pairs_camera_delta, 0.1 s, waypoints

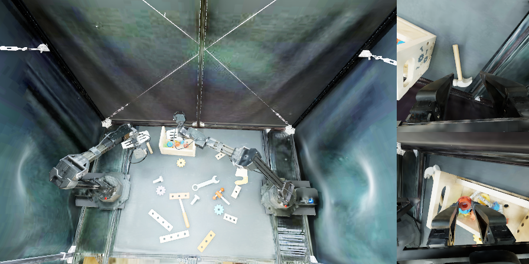R -153 30 1260, -51 10 86, 86 -1 51, 24. L -330 71 1235, 4 37 93, -91 39 -12, 52. Camera 1246, 2 -44 -90

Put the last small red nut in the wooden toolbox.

R: position x=-4 y=+11 z=+10 rotation rx=-0.1 ry=+0.0 rz=+0.0 grip=-24 | L: position x=+0 y=+0 z=+0 rotation rx=+0.4 ry=+0.3 rz=-0.2 grip=-1
